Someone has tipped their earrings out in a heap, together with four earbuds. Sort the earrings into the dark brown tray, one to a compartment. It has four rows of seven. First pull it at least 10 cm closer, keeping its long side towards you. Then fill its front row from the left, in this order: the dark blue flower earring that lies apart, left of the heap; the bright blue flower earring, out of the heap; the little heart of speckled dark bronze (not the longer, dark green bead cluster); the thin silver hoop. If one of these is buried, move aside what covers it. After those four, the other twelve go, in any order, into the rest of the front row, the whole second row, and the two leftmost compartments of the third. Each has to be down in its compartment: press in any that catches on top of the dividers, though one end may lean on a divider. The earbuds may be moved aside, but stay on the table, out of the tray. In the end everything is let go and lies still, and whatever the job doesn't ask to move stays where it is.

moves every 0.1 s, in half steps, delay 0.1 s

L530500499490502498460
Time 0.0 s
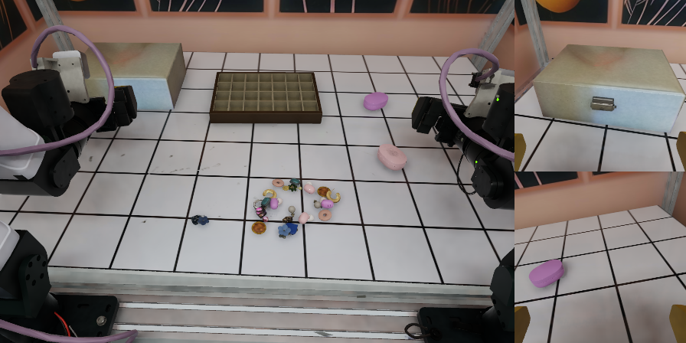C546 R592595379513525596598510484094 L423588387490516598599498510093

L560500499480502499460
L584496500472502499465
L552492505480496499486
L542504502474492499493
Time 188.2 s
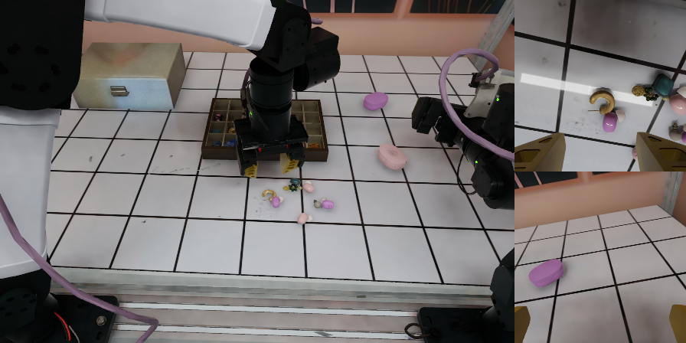C546 R592595379513525596598510484094 L504606347501600499598499519041

L498512494
L498506496
L500500496
L498500494
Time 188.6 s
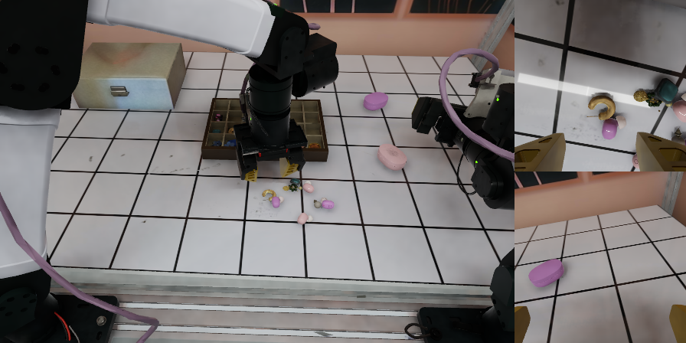C546 R592595379513525596598510484094 L505607347502600500598498520041

L496500492
L496500492
L496498494
L498494498
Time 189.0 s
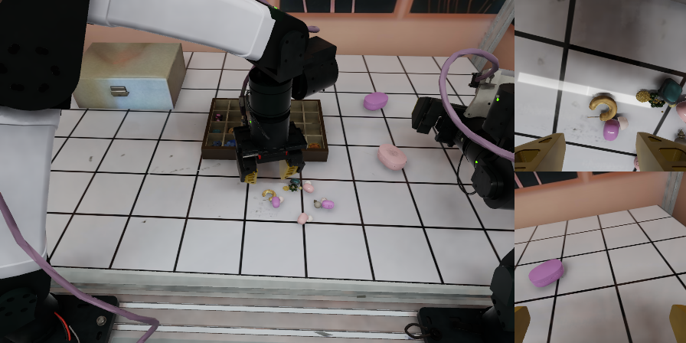C546 R592595379513525596598510484094 L504608347501600499598499520041

L500492500
L500492500
hold
hold
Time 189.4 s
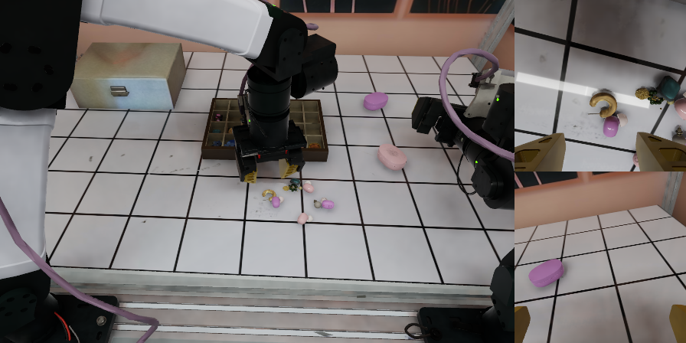C546 R592595379513525596598510484094 L504607347502600500598498521041

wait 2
L502522500500512502495
L504536502500522502495
L504538502498522502495
L504544504498518502500
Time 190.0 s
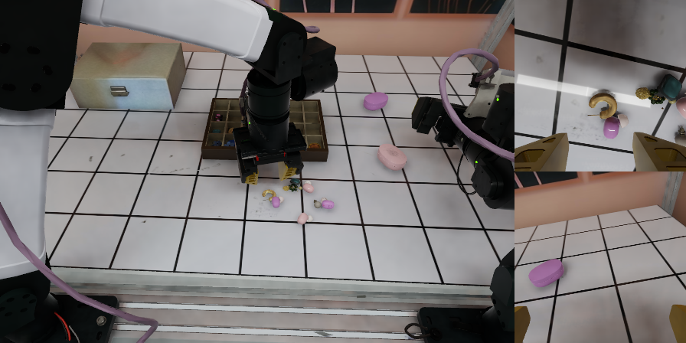C546 R592595379513525596598510484094 L504609346503600500598497517036

L502548504498512502500
L500550502498508504500
L500542502496506506500
L500534502496506506500
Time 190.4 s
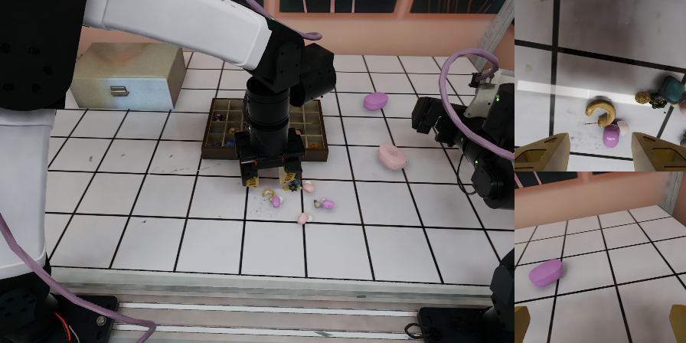C546 R592595379513525596598510484094 L505611347504600501599496513035

L500532502496506506500
L500528502496506504500
L500536502496504506500
L498538500496504504500
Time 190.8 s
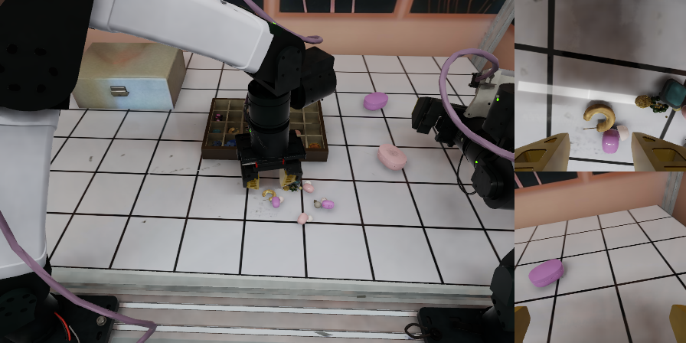C546 R592595379513525596598510484094 L505613347503600501599497512035

L498530500
L498522500
L498522502
L498522500
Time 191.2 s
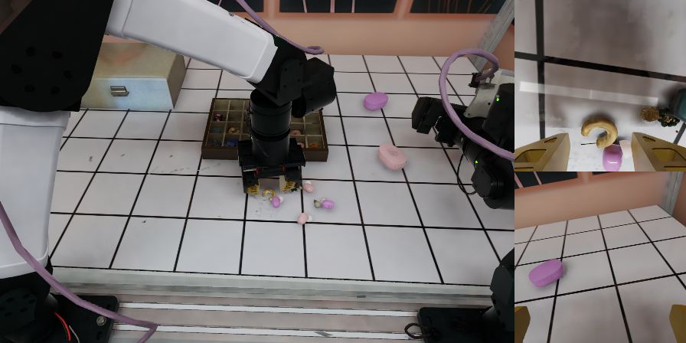C546 R592595379513525596598510484094 L505616347503600500599497511035

L496522500
L496522498
L494520498
L494516498
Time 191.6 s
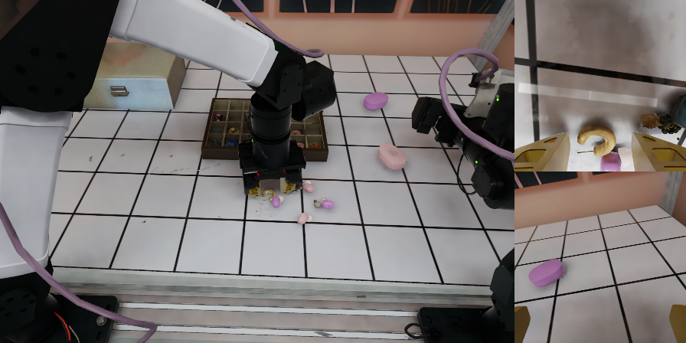C546 R592595379513525596598510484094 L505618347503600500599497511035

L494514498
L494514498
L494514498
L494514496
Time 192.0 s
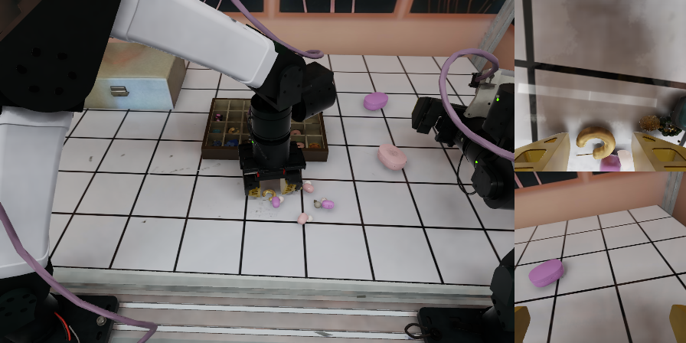C546 R592595379513525596598510484094 L506618347503600500599497511035

L494512496
L496506498
L496506498
L496506498
L496506498
L496506496
L498506496
L496506496
L496506496
L496506498
L496506496
L496506498498500502495
L496506498498500502495
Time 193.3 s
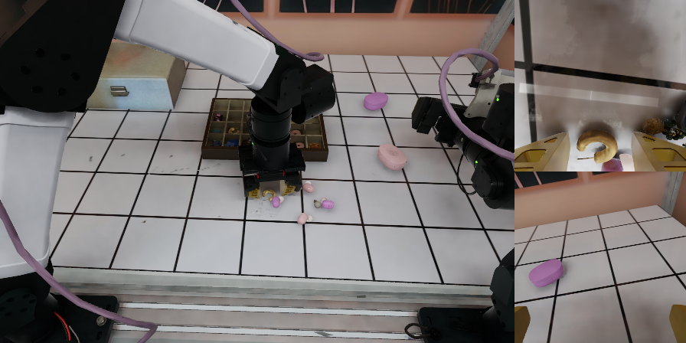C546 R592595379513525596598510484094 L505619347502600500599498510033

L498506498500498502495
L500506498500498500495
L500506500500498500495
L500506500500498500495
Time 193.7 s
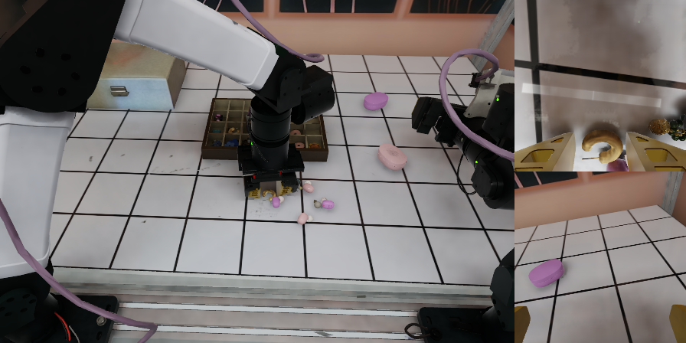C546 R592595379513525596598510484094 L505619347501600500599499510027

L500506500500498500495
L502506500500498500495
L502506500500498500495
L502506500500498500495
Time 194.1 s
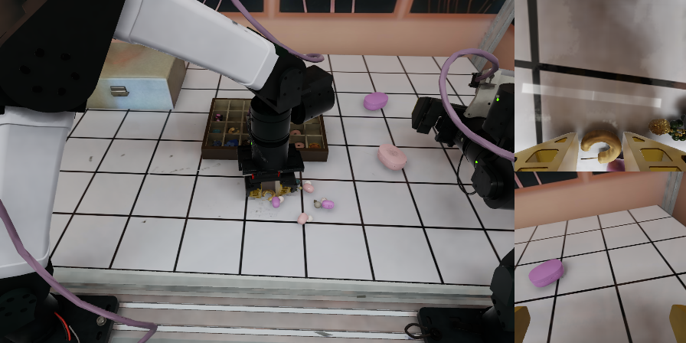C546 R592595379513525596598510484094 L504619347501600500599499510024

L498502504498498498509
L496498508
L496488508
L496476508
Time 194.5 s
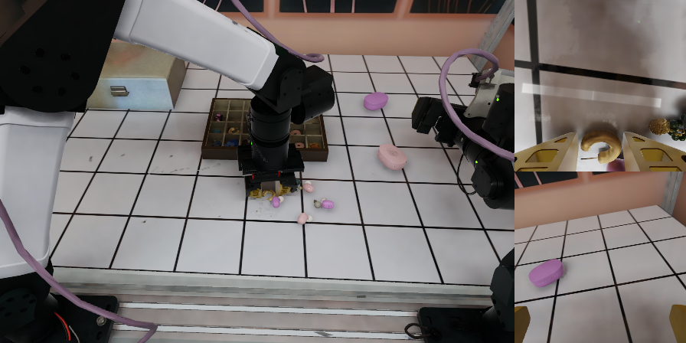C546 R592595379513525596598510484094 L505619347502600500600498510024

L496434508
L498392508
L500394508
L498414504
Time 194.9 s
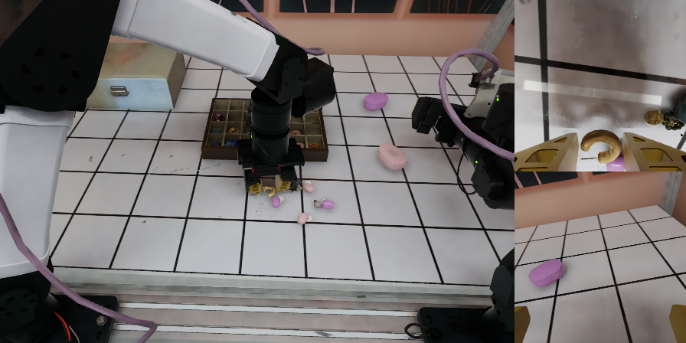C546 R592595379513525596598510484094 L506613348502600499599498510024

L488440497
L488446497
L494446500
L496446504504498496500
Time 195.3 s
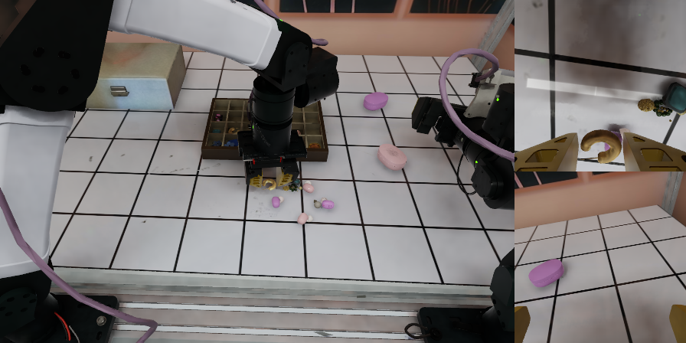C546 R592595379513525596598510484094 L504612347499600497599501510024

L500448506506498494500
L504456508506498494500
L502474504504498496500
L500494500
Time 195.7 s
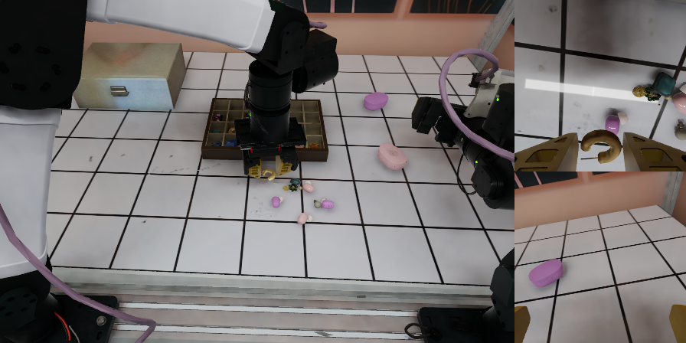C546 R592595379513525596598510484094 L504605348502600499599498510024

L498508498
L500508500
L500508500
L500508500
L500508500
L500508500
L500508500
L500508500
L500508500
L491506528500502502500
L481506557500506502500
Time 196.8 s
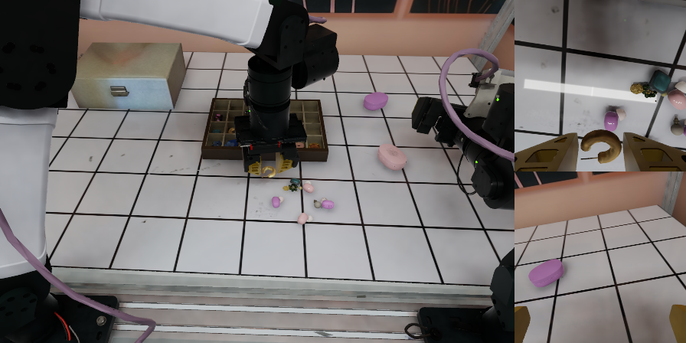C546 R592595379513525596598510484094 L504605348502600499599498511024

L474506581500508502500
L470504592500514502500
L470502586500518502500
L472500579498520502500
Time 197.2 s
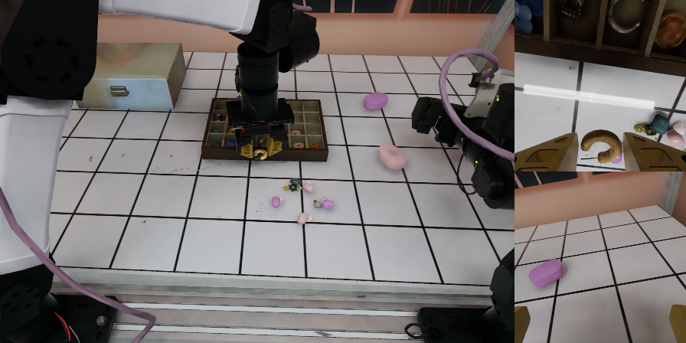C546 R592595379513525596598510484094 L500605361503600500599497512024

L470500578498522504500
L470502578498522504500
L470504576496522504500
L468506576496520504500
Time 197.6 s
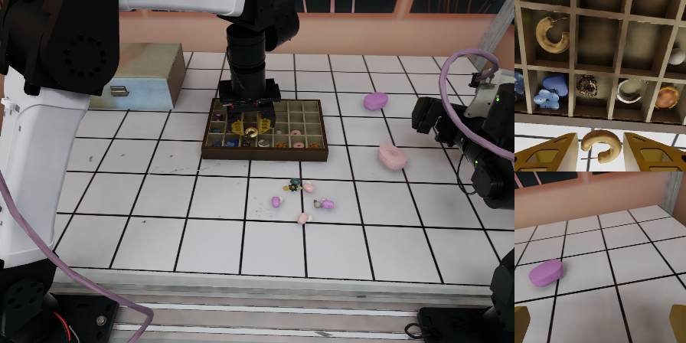C546 R592595379513525596598510484094 L496604375504600502600496507024

L468504576496520504500
L467506568494520506500
L476506541494518506500
L479516529494516506500
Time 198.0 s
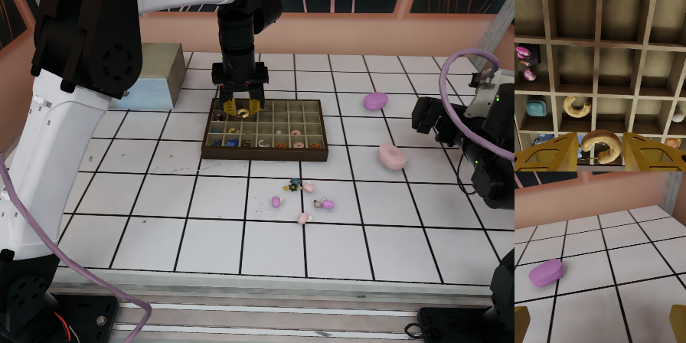C546 R592595379513525596598510484094 L492604390504600503600496502024

L481522519492516506500
L485526525494514504500
L483526527496512504500
L483524521496510504500
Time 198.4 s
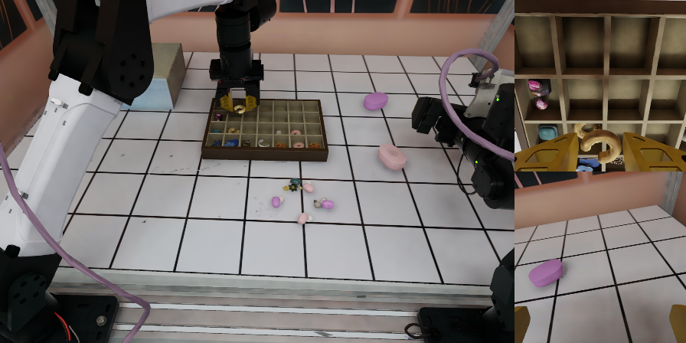C546 R592595379513525596598510484094 L490606394503600502600497498024

L489518517496510502500
L491516514496510502500
L492520508496508502500
L494524502496508502500
